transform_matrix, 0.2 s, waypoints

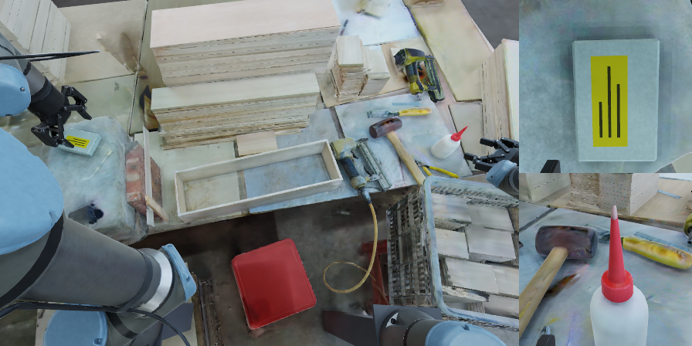R 576 -657 133, 65 57 -50, 66 -75 -1, 88. L 453 530 334, 0 -1 -100, 98 -19 0, 88. Camera 72 4 938, 42 5 -90, 6 -100 -3
right matrix: 0.382 0.658 0.649 0.576 0.325 -0.753 0.572 -0.657 0.865 -0.008 -0.501 0.133; gripper: 0.088
left matrix: 0.191 0.982 -0.001 0.453 0.982 -0.191 -0.005 0.530 -0.005 0.000 -1.000 0.334; gripper: 0.088

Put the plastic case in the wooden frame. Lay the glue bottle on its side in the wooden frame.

right matrix: 0.381 0.658 0.649 0.578 0.324 -0.753 0.573 -0.655 0.866 -0.008 -0.500 0.128
left matrix: 0.191 0.982 -0.002 0.454 0.982 -0.191 -0.005 0.534 -0.006 -0.001 -1.000 0.333
